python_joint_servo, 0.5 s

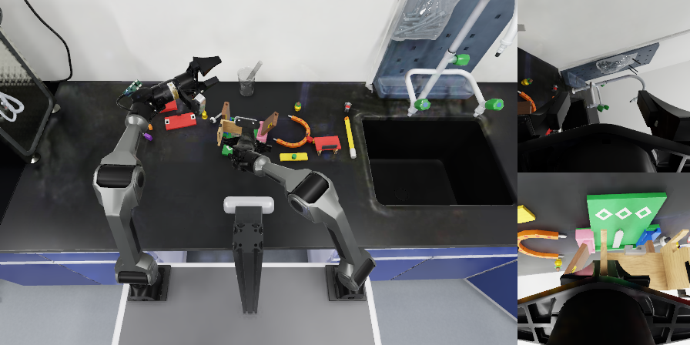R joints 47 126 -95 -57 44 95, 464 0 120, 75 -8 -65, 17 98 7, 8. L joints -2 116 -101 84 -54 27, 532 96 370, 56 -83 -2, -22 -18 96, 86. Camera -199 -12 1038, 50 -2 -87, -1 -100 2
right.servo_j([0.816, 2.203, -1.650, -0.998, 0.767, 1.654])
right.gripper.move(0.008)
left.servo_j([-0.035, 2.026, -1.767, 1.470, -0.938, 0.477])
left.gripper.move(0.086)

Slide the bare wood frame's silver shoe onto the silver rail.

right.servo_j([0.815, 2.297, -1.666, -1.065, 0.797, 1.701])
right.gripper.move(0.000)
